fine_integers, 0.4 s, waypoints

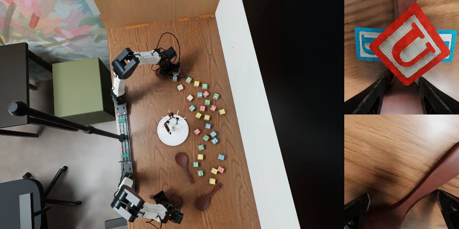R 197 -423 15, -10 -2 -99, -40 92 2, 89. L 350 404 20, 22 -8 -97, -30 -95 1, 49. Camera 299 -120 1261, 3 18 -98, 99 -15 0
19696,-42321,1460,6213,-29769,-39,8898,34980,40355,1957,30361,-4632,3600,4886

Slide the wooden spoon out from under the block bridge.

19576,-43542,1814,6085,-29902,78,8817,34560,40989,2759,30429,-4833,3946,4974
